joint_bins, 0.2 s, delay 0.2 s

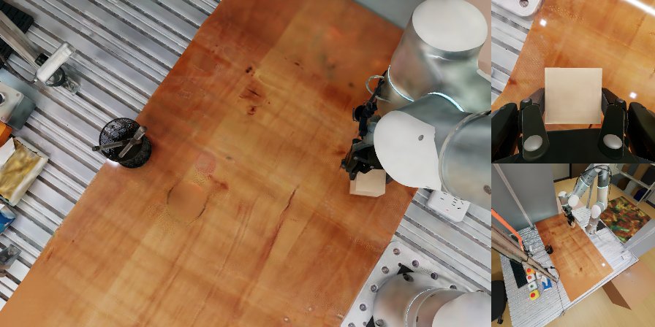R joints -72 -16 41 135 0 41 -148, 224 -180 68, -16 30 -94, 89 46 -1, 59. Camera 350 87 1069, 10 -15 -98, -84 -55 0

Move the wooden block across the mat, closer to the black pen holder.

128 127 128 127 128 128 128 53
